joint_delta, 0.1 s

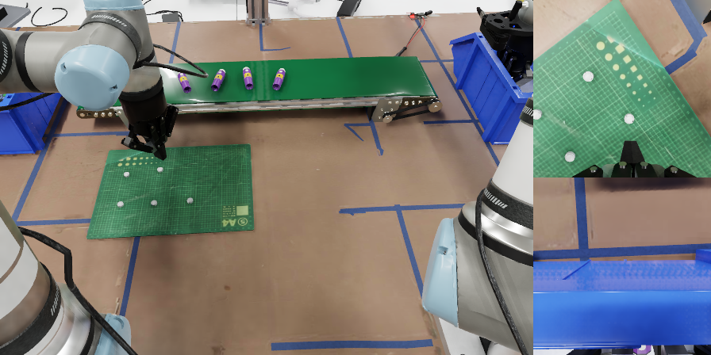R joints 61 -62 99 -128 -89 -117, 602 -553 48, 1 0 -100, 100 -3 1, 18. L joints -94 -97 -127 -45 89 -60, 421 204 63, 0 0 -100, 82 -57 0, 0. Camera -131 18 631, 65 -2 -76, -5 -100 -1

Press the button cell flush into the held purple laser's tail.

R500503498505498504514 L501499501500500501526
